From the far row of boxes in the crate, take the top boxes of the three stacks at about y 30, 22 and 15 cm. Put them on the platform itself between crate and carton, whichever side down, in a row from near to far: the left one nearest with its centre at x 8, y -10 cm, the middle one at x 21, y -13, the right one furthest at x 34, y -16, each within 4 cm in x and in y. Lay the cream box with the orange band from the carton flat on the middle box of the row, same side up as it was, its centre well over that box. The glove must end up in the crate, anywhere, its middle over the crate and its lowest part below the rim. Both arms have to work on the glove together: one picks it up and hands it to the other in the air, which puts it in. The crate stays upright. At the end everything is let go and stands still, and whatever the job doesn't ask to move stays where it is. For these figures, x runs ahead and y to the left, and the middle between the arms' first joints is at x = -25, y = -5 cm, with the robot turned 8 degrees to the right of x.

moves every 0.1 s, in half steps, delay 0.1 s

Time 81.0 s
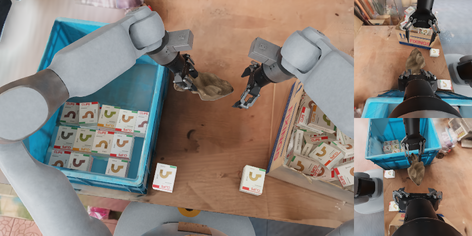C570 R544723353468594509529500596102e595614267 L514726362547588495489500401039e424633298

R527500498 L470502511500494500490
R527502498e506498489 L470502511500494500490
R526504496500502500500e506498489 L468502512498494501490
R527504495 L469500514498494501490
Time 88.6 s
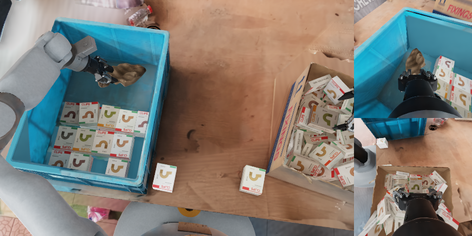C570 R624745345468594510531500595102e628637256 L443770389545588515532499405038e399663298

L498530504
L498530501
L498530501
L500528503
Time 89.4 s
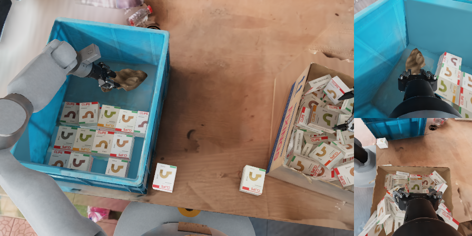C570 R624745345468594510531500595102e628637256 L443781390545588515532499405038e401669301

Re493492504 L496522501
Re493492504 L497520503
L500516503
L500514503
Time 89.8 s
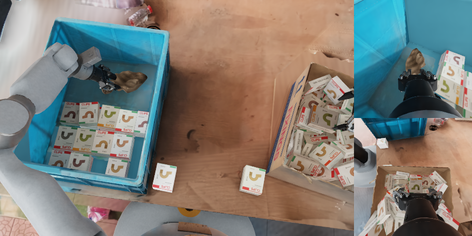C570 R624745345468594510531500595102e627637256 L442785390545588515532499405038e401671302

L498514501
L498514501
L500512503
L500510503
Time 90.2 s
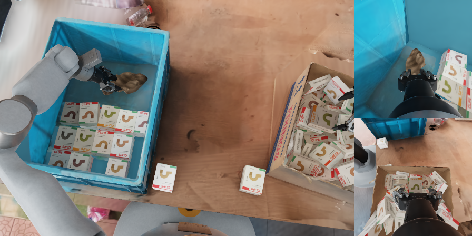C570 R624745345468594510531500595102e627637256 L442788390545588515532499405038e401673302

L500510503
L500510503
L500510503
L498510501
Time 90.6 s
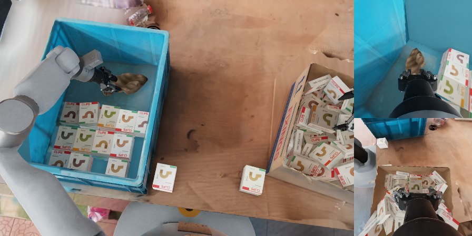C570 R624745345468594510531500595102e627637256 L442790390545588515532499405038e402674303

L498510501
L500510503
L500510503
L500510503
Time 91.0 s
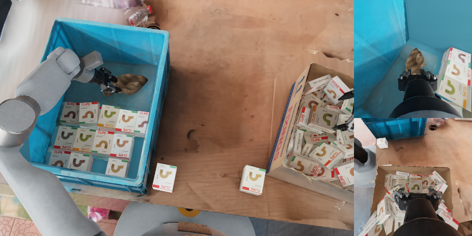C570 R624745345468594510531500595102e627637256 L442791390545588515532499405038e402675303

L498510501
L501506502501498502540
L501502502501498502540
L502500499500500500540
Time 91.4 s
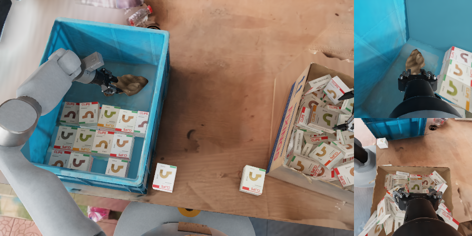C570 R624745345468594510531500595102e627637256 L442793390545588515533500406051e402676304

L496500501500500500540
L496502501500500500526
L497502500500500500515
hold
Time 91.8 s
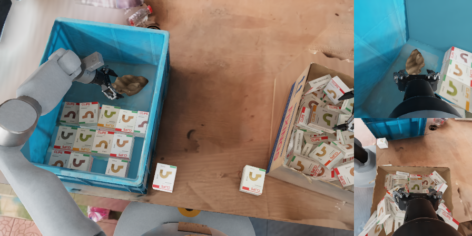C570 R624745345468594510531500595102e627637256 L442793390545588515533500406099e402675304

hold
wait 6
L496470495500502503500
L491440489500506506500
L485412486499510508500
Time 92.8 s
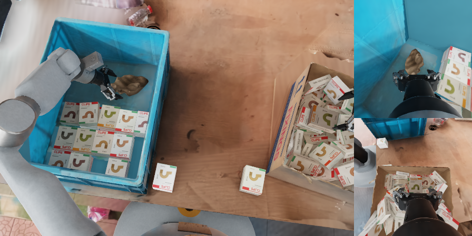C570 R624745345468594510531500595102e627637256 L441790389544589514532500405101e402673303

L480408477498512510500
L471432470498512510500
L464460462499510508500
L461486452498508507500
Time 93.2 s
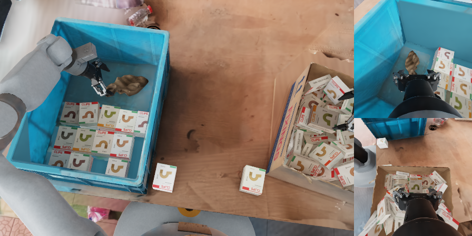C570 R624745345468594510531500595102e627637256 L436775385538592510524501403101e398663297

L461494452498508507500
L459500451498510507500
L461500452498510507500
L461500452498508507500
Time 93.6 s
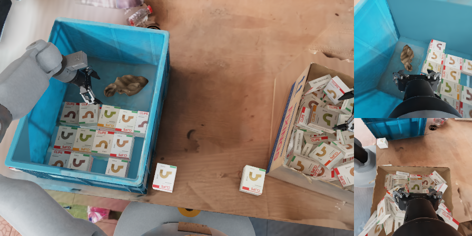C570 R624745345468594510531500595102e627637256 L427774375534594507517501402101e393660290

L463498452498508507500e470500463
L479498470498504504500e480504475
L487498479498504501500
L483496478500506503500
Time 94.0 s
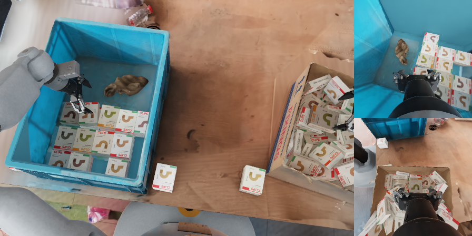C570 R624745345468594510531500595102e627637256 L420774367530595504513500401101e388659284

L478498474500504503500
L484500479500504503500
L490504485
L492508488500502503500
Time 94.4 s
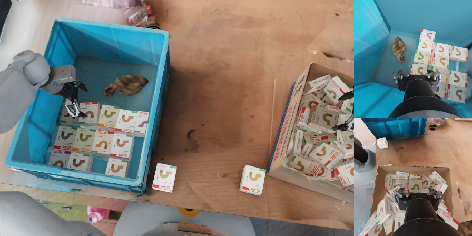C570 R624745345468594510531500595102e627637256 L417774363528596503510500400101e386659281

L492508491
L495506491
L493508492498502501500
L493508492
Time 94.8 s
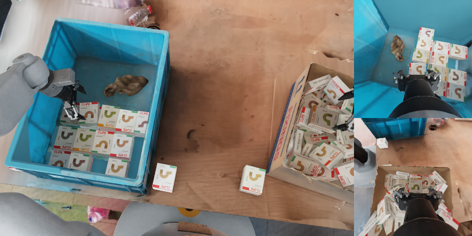C570 R624745345468594510531500595102e627637256 L415775361527596502509500400101e385659280

L493508492
L495506494
L497502497
hold
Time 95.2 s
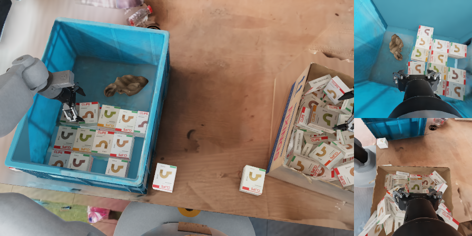C570 R624745345468594510531500595102e627637256 L414776360527596502508499400101e385660280

hold
L509516495
L516534491
L514536488
L506524495
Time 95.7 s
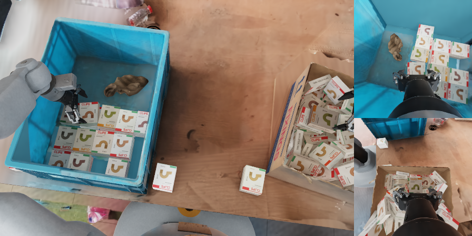C570 R624745345468594510531500595102e627637256 L415780359527596502509500400101e385661280

L503518500
L503516503
L503516503
L501516504
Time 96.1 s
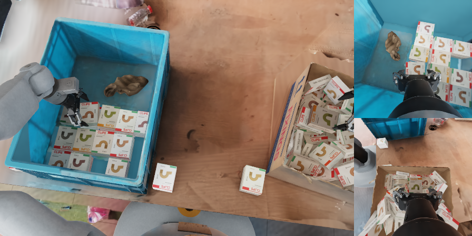C570 R624745345468594510531500595102e627637256 L416785358527596501508499400101e386662282

L500510503501502502460
L501504502501500502460
L504500502500500500460
L504500502500500500460
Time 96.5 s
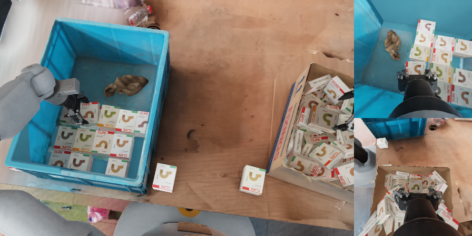C570 R624745345468594510531500595102e627637256 L415786359526597502508500400080e386663283

L504500502500500500460
L504500502500502500460
L501488502
L501476502
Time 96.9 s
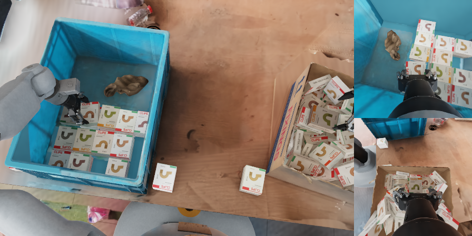C570 R624745345468594510531500595102e627637256 L416786359526597501508499400080e386662283

L501446507
L499426508
L498448510
L498482504e492502488
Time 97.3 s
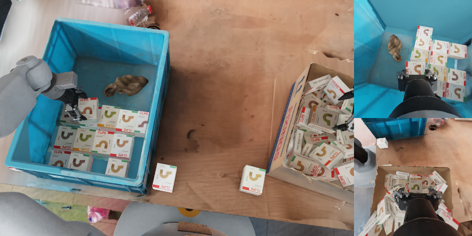C570 R624745345468594510531500595102e627637256 L416776360526597501507499400080e386659280

L497500497e493508492
hold
hold
hold
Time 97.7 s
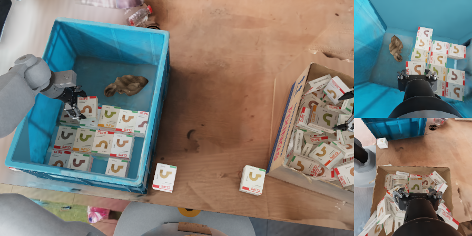C570 R624745345468594510531500595102e627637256 L416775360526597501507499400080e385659279

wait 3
L519470491
L539444481
L565426475502506499490
L574422467502508499490
L577420464502508499490
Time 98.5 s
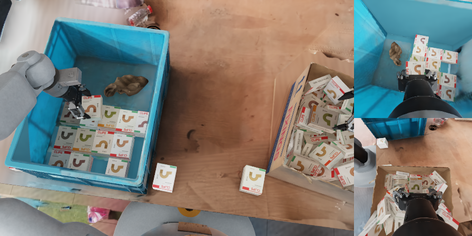C570 R624745345468594510531500595102e627637256 L425764356526597501507499400080e383656274

L577420464500506500490
L579418465500506500490
L579416468502508499490e504476483
L577418467502508499490e507472486
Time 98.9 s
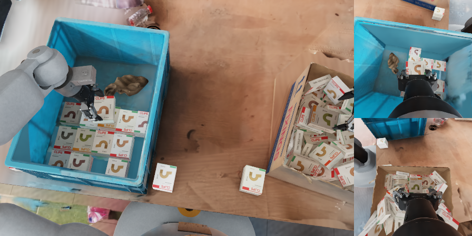C570 R624745345468594510531500595102e627637256 L439748348526597500503499400080e384650270

L579420465503508500490
L576428468501508502490
L574438467500508500490
L566456472501506502490
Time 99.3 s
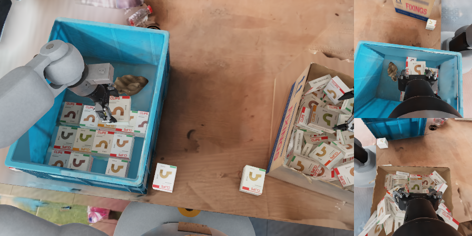C570 R624745345468594510531500595102e627637256 L455733342526596499499499400080e386643268

L561466473503506500490e531450496
L560474471e537446497
L553480472500504503490
L556488470498506501490
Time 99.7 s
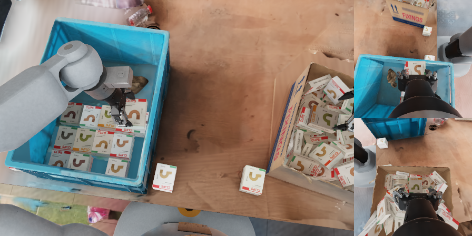C570 R624745345468594510531500595102e627637256 L468725336527596499496500400080e392635268

L563490472500506500490
L563498469500506500490e546452504
L563500469501506502490e556444504
L554508471501504504490
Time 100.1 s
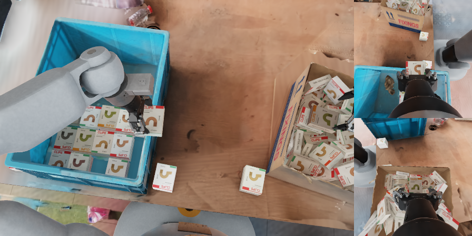C570 R624745345468594510531500595102e627637256 L483723329527596498492500400080e400627270

L557514471500504503490
L559524470498506501490e551468516
L556530470500506500490e559462515
L544542475500504503490
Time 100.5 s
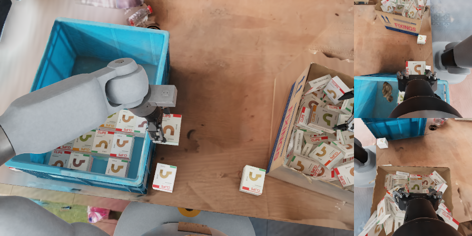C570 R624745345468594510531500595102e627637256 L494726325527596497490500401080e409622273

L543550476498504501490
L538558477e555484529
L533560477498504501490e562480525
L520566483
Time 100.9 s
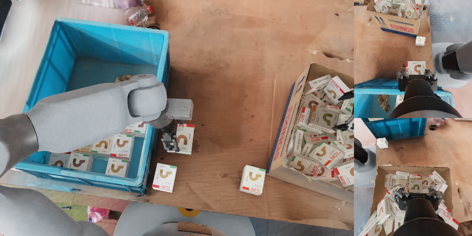C570 R624745345468594510531500595102e627637256 L503736321527596497488500401080e418618279

L518570484
L518570484497502500490e547506541
L521568484e553506539
L515570487500502503490
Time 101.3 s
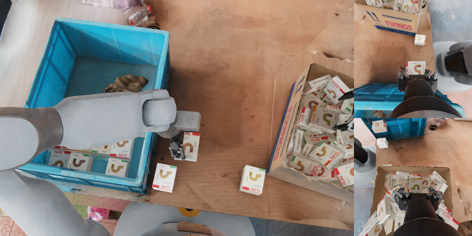C570 R624745345468594510531500595102e627637256 L508749318527596497486500401080e428619286

L517572485
L520570483
L521568484497502500490
L521568484
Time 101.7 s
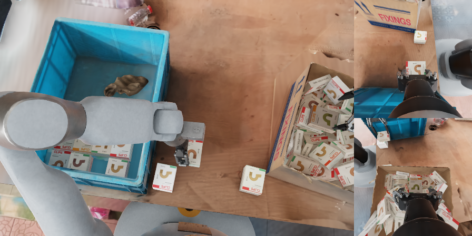C570 R624745345468594510531500595102e627637256 L511763316526597497486500401080e435624296

L521568487500502500490
L521568487e514562552
L519568488497502500490e506570553
L513542491
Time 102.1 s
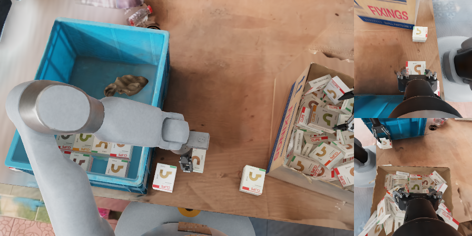C570 R624745345468594510531500595102e627637256 L515777314525597496484501401080e440633305

L509536495
L509540498
L506544495e501546526
L500528497e492536518
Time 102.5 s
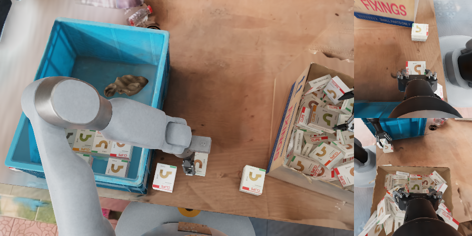C570 R624745345468594510531500595102e627637256 L517785313526597496484500401080e442641310

L504520499
L504520502
L503522500
L500520497
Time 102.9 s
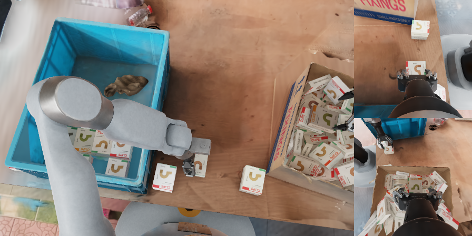C570 R624745345468594510531500595102e627637256 L518789313526596495484500401080e442647313

L499518498e494522508
L500516500e491522508
L503514500
L501512502
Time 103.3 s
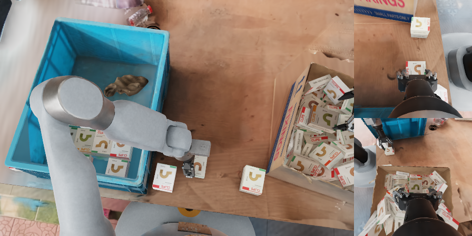C570 R624745345468594510531500595102e627637256 L517792313526597495484499401080e441650315

L500510500
L500506500500502500522
L500504500500502500522
L500502500500500500519
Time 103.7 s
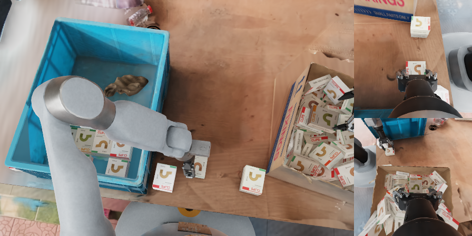C570 R624745345468594510531500595102e627637256 L518793313526596495483500401088e441651315

L497502500500500500506
hold
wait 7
L498464501
L497428503
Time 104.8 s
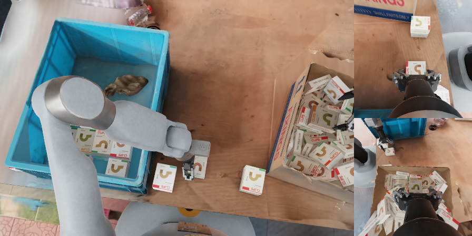C570 R624745345468594510531500595102e627637256 L517793313526597495483499401101e441650314

L489398515
L479388518
L473386524
L471386525
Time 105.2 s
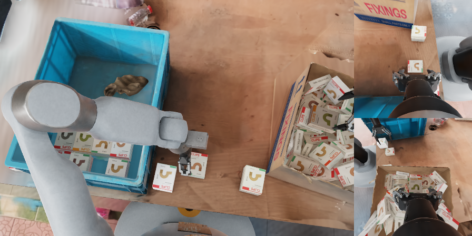C570 R624745345468594510531500595102e627637256 L513774314525597494483498401101e433637305

L469386525e469418416
L467386526e475420410
L461388529
L462388533
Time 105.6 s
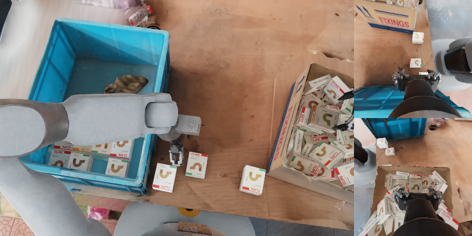C570 R624745345468594510531500595102e627637256 L506751317525596493482498402101e426622289

L452400539
L440412544504496499500e471470427
L439438543e478478445
L441456541
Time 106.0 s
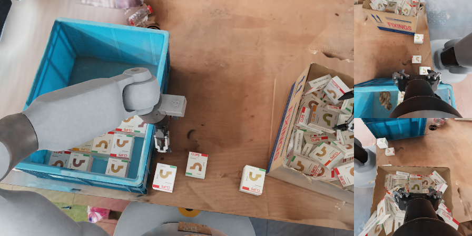C570 R624745345468594510531500595102e627637256 L496733323526596494483499402101e418616275

L441474539
L441480539
L438490538
L438494538
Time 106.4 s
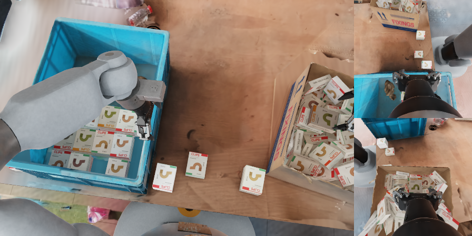C570 R624745345468594510531500595102e627637256 L483728330526597495483499401101e413617270

L438502538
L439506537
L438516536
L440522534500496500500e468530509
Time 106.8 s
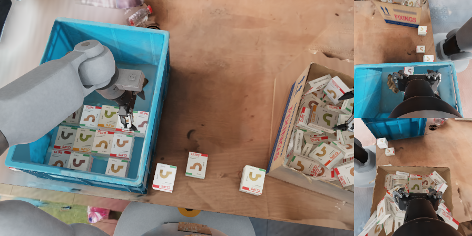C570 R624745345468594510531500595102e627637256 L471729337526597495483500401101e408620270

L443530532e469532514
L450534531
L450542528
L451546527
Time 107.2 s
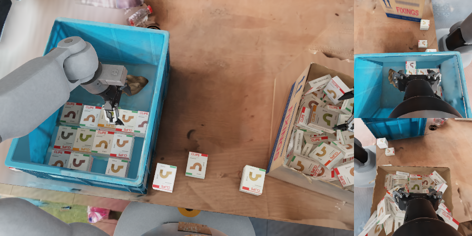C570 R624745345468594510531500595102e627637256 L460736343526597496484500401101e404625273

L456552525
L460554524
L460558521
L460558521e482538521
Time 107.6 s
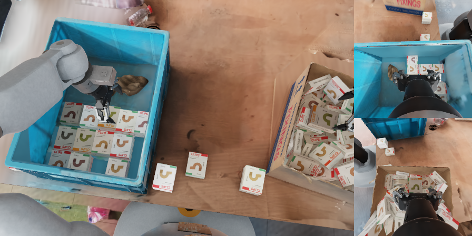C570 R624745345468594510531500595102e627637256 L451746348526597496484500401101e401631277

L460558521e480540523
L466556522
L467556523
L464556523
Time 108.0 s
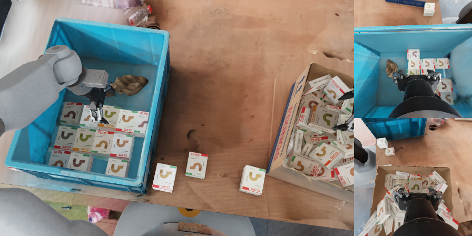C570 R624745345468594510531500595102e627637256 L443758352526597496484500401101e399638282

L475534514
L478528511
L479532516
L476534515
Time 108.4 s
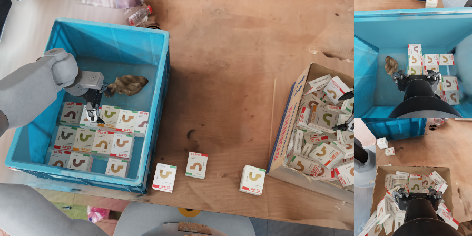C570 R624745345468594510531500595102e627637256 L438766354526597495484500401101e398642285

L485520510
L491518508
L494518508
L495518507e493518504
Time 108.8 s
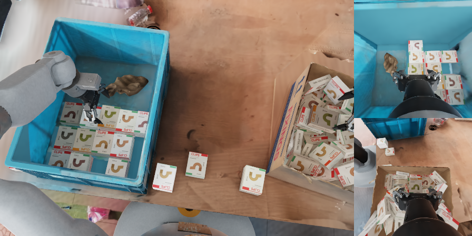C570 R624745345468594510531500595102e627637256 L435771356526597495484499401101e398645288

L497514508e491516502
L500512506502498499500
L498510507
L497510505
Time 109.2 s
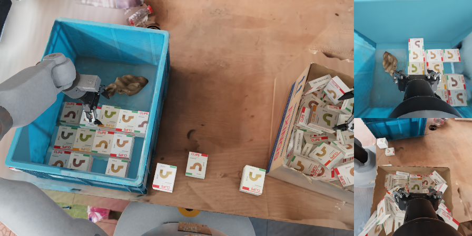C570 R624745345468594510531500595102e627637256 L434775356526597496485500401101e397648289

L497510505
L500506506
L501502504
L502498506
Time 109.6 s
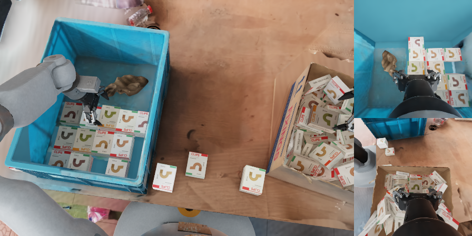C570 R624745345468594510531500595102e627637256 L434776356526597496485499401101e397649289

L502498506
L501498504
L501498504
L501498504
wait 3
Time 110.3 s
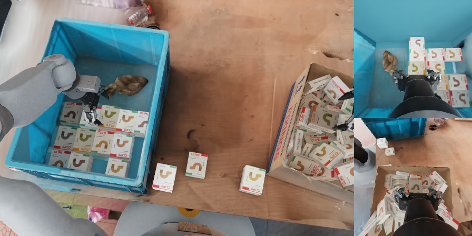C570 R624745345468594510531500595102e627637256 L434776357526597496485500401101e397649289

hold
L509516495500498500500
L518534490500496500500
L514534485
L508526491
L503518497
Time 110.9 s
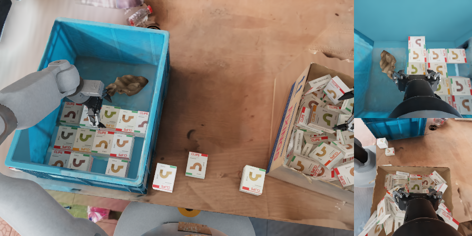C570 R624745345468594510531500595102e627637256 L436781356526596497487500401101e398651291

L500518500
L500518503
L498520501
L500512500498500501460
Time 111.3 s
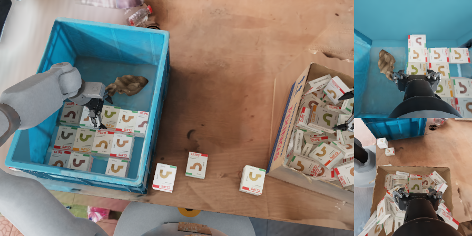C570 R624745345468594510531500595102e627637256 L436786356526596497487500401101e398652292

L500504500498500501460
L501500502500500500460
L501502502500500500460
L501502502500500500460
